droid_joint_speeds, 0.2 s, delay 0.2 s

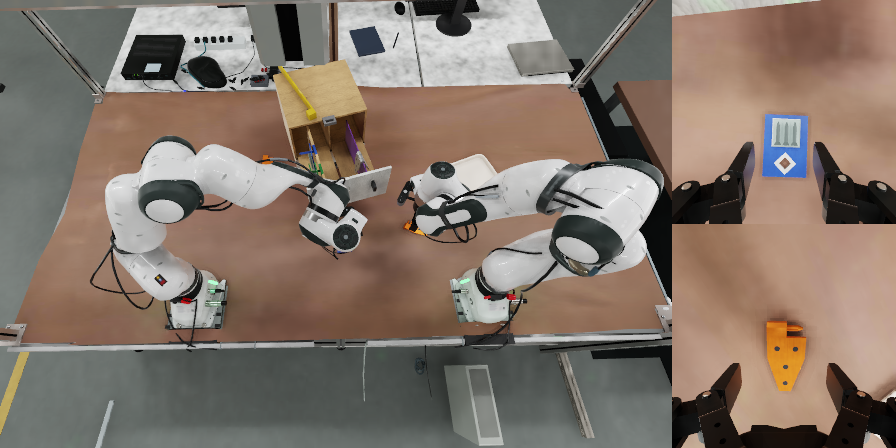R joints 23 -14 23 -169 15 156 -29, 241 -303 68, 0 0 -100, 88 -48 0, 78. L joints -43 24 -38 -123 55 132 -128, 180 -15 86, 39 2 -92, 13 -99 4, 51. Camera -274 -8 1192, 41 1 -91, -1 -100 -2

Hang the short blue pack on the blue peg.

[0.00, 0.00, 0.00, 0.00, 0.00, 0.00, 0.00, 0.12, -0.05, 0.04, 0.03, 0.02, 0.08, -0.01, 0.00, 0.42]
